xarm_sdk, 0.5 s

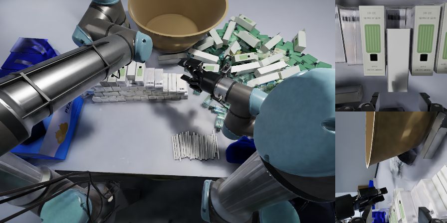R 498 -36 238, 62 74 -26, -17 -20 -96, 68. L 633 196 198, 26 1 -97, -2 100 0, 59. Camera 76 1 750, 42 3 -91, 3 -100 -2
right.set_servo_cartesian([497.5, -36.3, 237.8, -105.3, 0.0, -40.1])
right.set_gripper_position(657)
left.set_servo_cartesian([632.9, 195.7, 197.9, 179.9, 15.1, -178.7])
left.set_gripper_position(573)

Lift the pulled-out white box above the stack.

right.set_servo_cartesian([498.2, -26.3, 237.4, -105.4, 0.1, -39.5])
right.set_gripper_position(663)
left.set_servo_cartesian([640.3, 196.9, 158.1, 179.9, 15.1, -178.2])
left.set_gripper_position(575)
